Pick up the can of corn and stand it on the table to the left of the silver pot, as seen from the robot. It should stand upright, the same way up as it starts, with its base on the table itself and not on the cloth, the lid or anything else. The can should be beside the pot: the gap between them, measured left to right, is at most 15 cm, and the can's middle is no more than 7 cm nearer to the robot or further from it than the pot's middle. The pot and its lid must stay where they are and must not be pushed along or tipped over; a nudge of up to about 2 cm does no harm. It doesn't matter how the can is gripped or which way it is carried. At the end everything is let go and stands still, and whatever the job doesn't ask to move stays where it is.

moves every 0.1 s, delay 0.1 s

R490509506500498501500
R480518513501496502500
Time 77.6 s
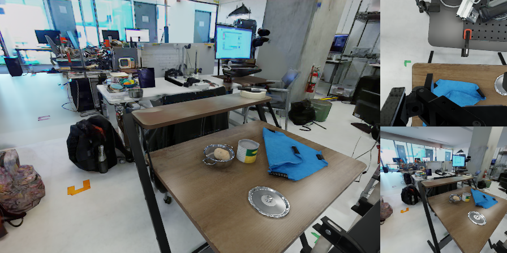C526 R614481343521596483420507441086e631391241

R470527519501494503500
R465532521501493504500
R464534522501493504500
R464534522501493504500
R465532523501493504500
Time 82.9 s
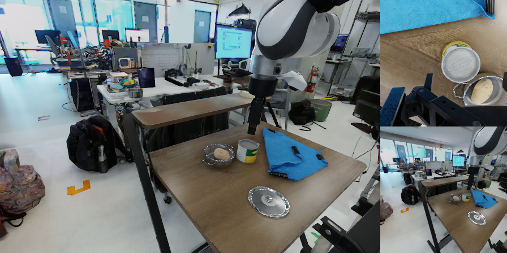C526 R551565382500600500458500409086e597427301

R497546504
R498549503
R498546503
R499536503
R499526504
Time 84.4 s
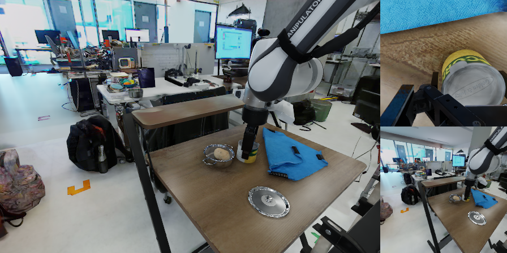C526 R550586383499600500458500409068e594442307

R502500500500500499460
R502501499500500499460
R502501499500500499460
R502501499
R502501499
R502501499
R502501499
R500481499
R498461498
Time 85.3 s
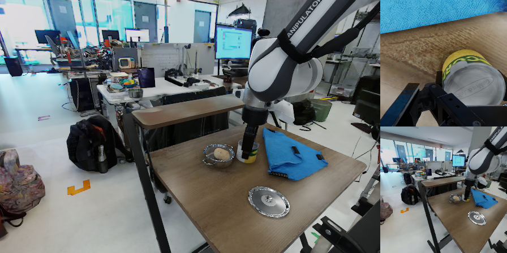C526 R550586383500600500459500409064e593441307

R488445494
R478433489
R481446486
R489464485
R498481487
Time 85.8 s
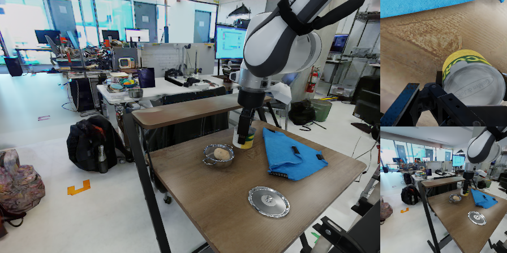C526 R544571383500600501459501409064e593434303

R503492490
R504494492
R502493495
R500492498
R499493499
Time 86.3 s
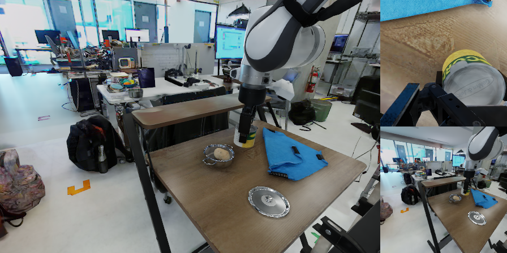C526 R545569381501600500458500409064e593431301

R498496500
R498499500
R497502500
R497503500
R497503501
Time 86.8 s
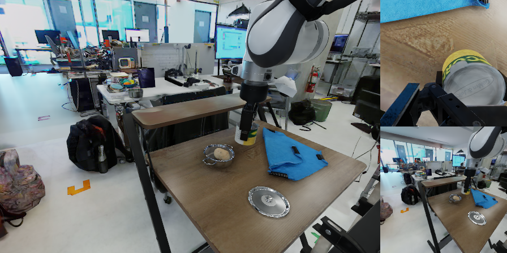C526 R545567380501600500458500409064e594429301

R498502502
R499502502
R499502502
R499502502
R499502501
R499502501
R486501495
R472500488
R463499484
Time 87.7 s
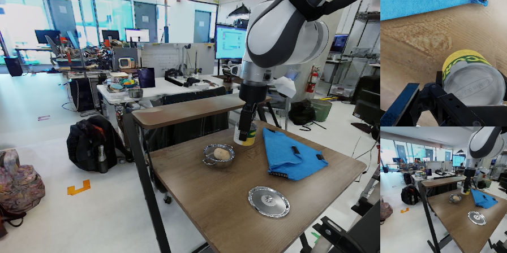C526 R543568379500600500458500409064e594430300

R457499482
R455499482
R458499485
R458501485
R459501485
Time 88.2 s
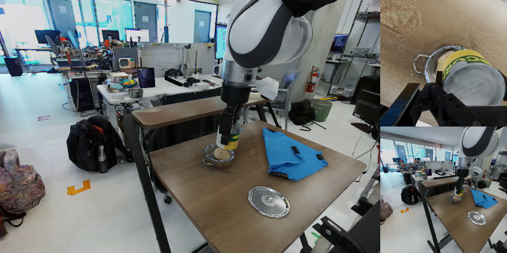C526 R527567371498600501458500409064e588430297

R461502485
R459504484
R458506484499500497490
R460507485499500497490
R461513485
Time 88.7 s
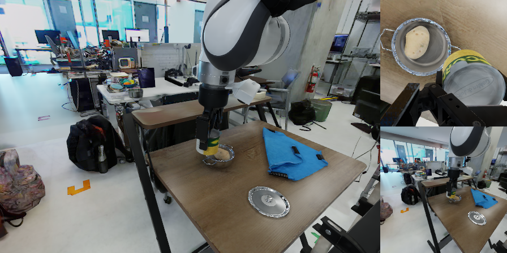C526 R512567364498600501458500409064e581434295

R462519486
R465522487
R475528492
R484530496
R491529500
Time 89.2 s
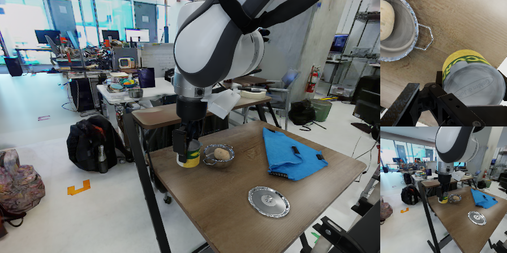C526 R499574358499600500458500409064e575441293

R495525502
R495520503
R494515502
R494512502
R494508502
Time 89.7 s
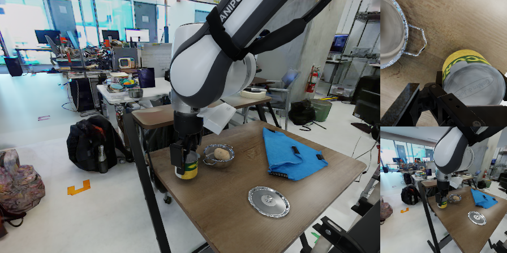C526 R499582357500600499458499409063e573448295

R495508502
R495509502
R496511502
R496510502
R496507502
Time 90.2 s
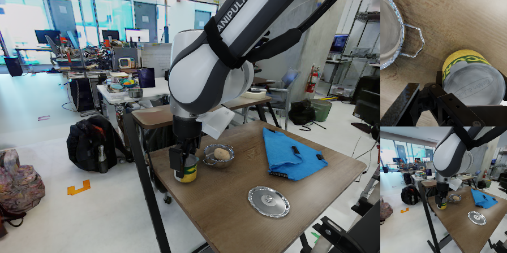C526 R498585357500600499458499409063e572450295

R496504502
R497503502
R497503501
R498503501
R499503501
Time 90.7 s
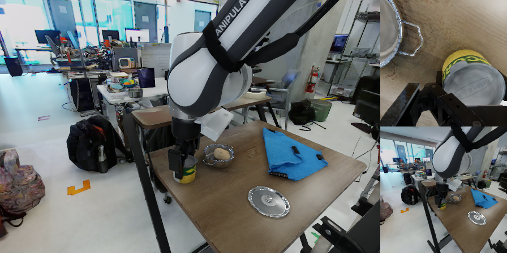C526 R497586357500600500458499409064e571451295

R501503501
R502503500
R503503500
R503503500
R503503500
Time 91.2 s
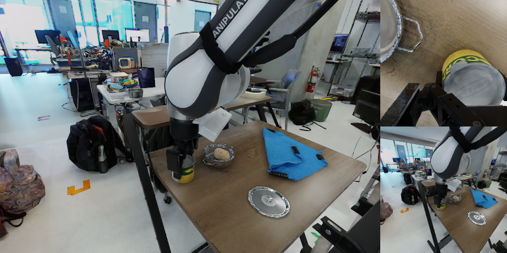C526 R496586357500600501459501409064e571452294

R503503500
R503503500
R503503500499500500523
R503503500499500500523
R503503500500500500523
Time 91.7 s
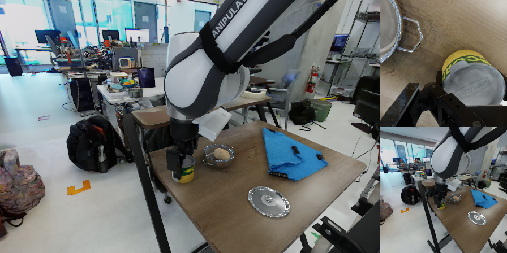C526 R497586357500600500459501409067e571452294

R501500500500500500515
R497494501500500501506
R495491501
R496491500
R498494498
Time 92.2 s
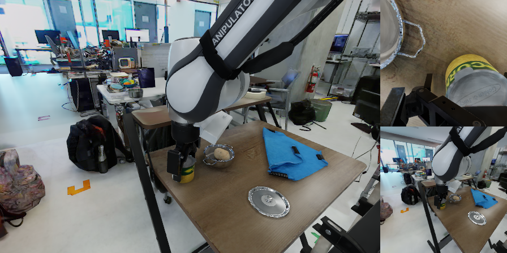C526 R498588358501600500458501409086e570453295

R500495496
R501496496
R501497496
R502497496
R503476495
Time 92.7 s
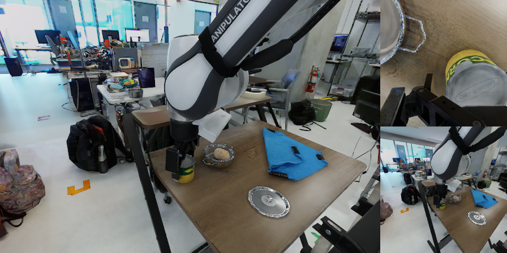C526 R497587358501600501458501409086e571452294

R503454496
R503434496
R504423496
R506442494
R507467494
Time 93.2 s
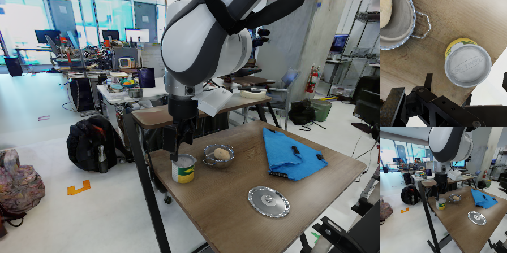C526 R495569359500600501459502409086e573443292

R507491494
R506504495
R504507497
R501505500
R499502501
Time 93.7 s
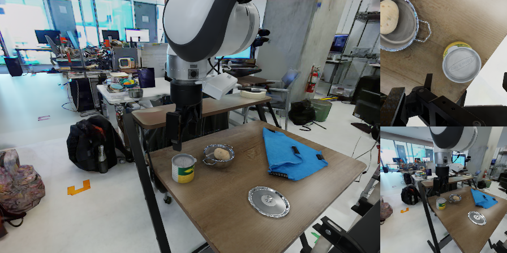C526 R498564357502600500459501409086e575436290

R497501502
R497501502
R497501502
R497501502
R497501502
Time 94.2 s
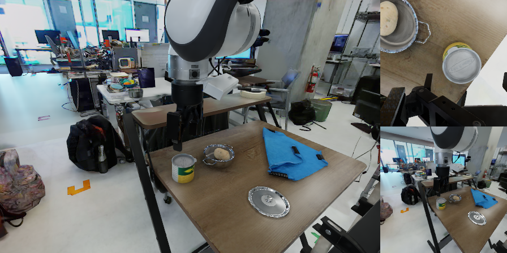C526 R498564357501600500458500409086e575436291

R498501501
R499502501
R499502501
R499502501
hold
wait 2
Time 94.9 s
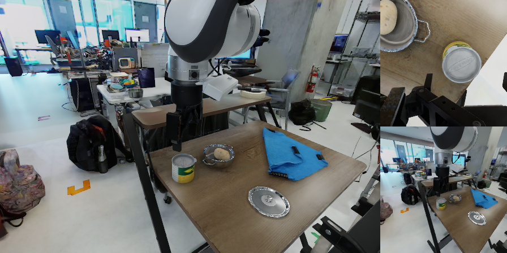C526 R497564357501600500458500409086e575436291

hold
hold
hold
hold
hold
hold
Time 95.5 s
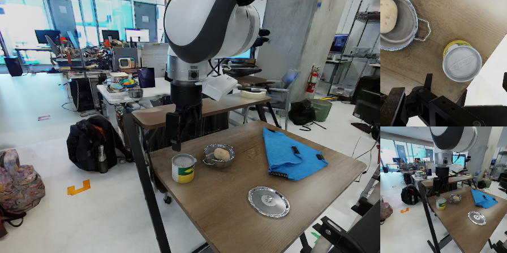C526 R497564357500600500458500409086e575437291

hold
hold
hold
hold
hold
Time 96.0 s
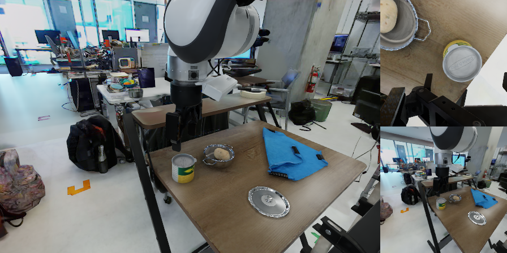C526 R497564357500600500458500409086e575437291

hold
hold
hold
hold
hold
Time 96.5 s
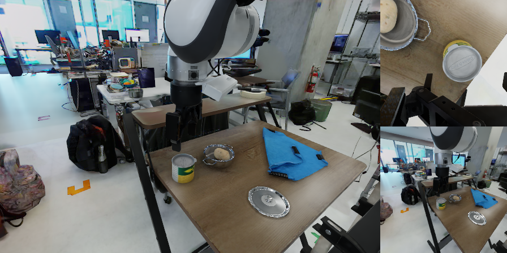C526 R497564357500600500458500409086e575437291

done
